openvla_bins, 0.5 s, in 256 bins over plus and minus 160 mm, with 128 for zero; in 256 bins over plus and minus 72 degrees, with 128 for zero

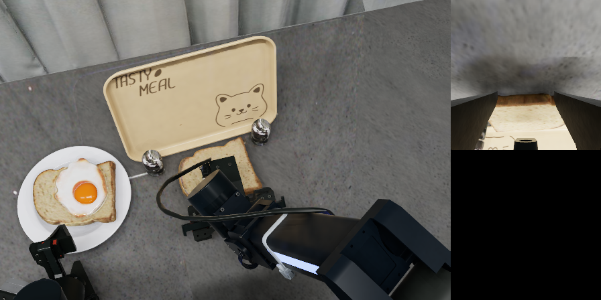R 6 105 847, -12 -5 99, -97 22 -11, 69. L -253 161 774, -19 -53 82, 11 82 56, 83. Camera 839, 0 -41 -91

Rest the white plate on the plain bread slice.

222 114 96 136 120 121 212 128 128 128 128 128 128 254
